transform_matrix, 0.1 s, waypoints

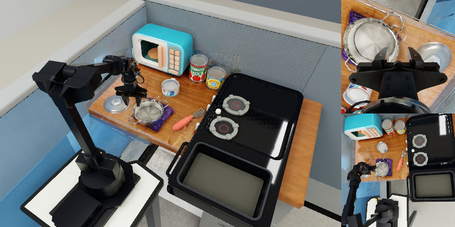R 244 86 68, 2 0 -100, -42 91 -1, 31. Camera -173 -325 656, 56 36 -75, 54 -84 0
matrix: -0.907 -0.420 0.021 0.244 -0.420 0.908 0.001 0.086 -0.019 -0.008 -1.000 0.068; gripper: 0.031

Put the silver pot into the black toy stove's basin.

matrix: -0.910 -0.415 0.012 0.243 -0.415 0.910 -0.007 0.082 -0.008 -0.012 -1.000 0.066; gripper: 0.032
